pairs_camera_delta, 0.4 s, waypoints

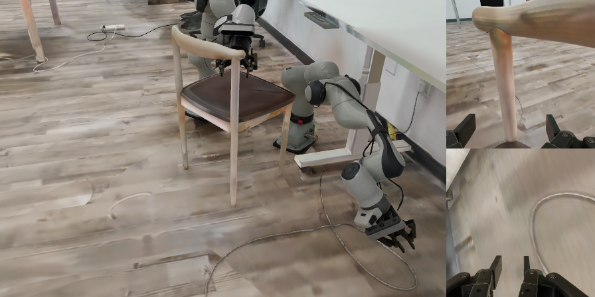R 629 337 1302, 61 77 20, -75 47 46, 31. L 39 -259 1356, -16 85 -51, -98 -10 15, 88. Camera 1107, 0 -83 -56

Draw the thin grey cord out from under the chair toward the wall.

R: position x=+1 y=+3 z=+8 rotation rx=+0.6 ry=+0.2 rz=-0.1 grip=-1 | L: position x=-1 y=-1 z=+2 rotation rx=+0.1 ry=+0.0 rz=+0.0
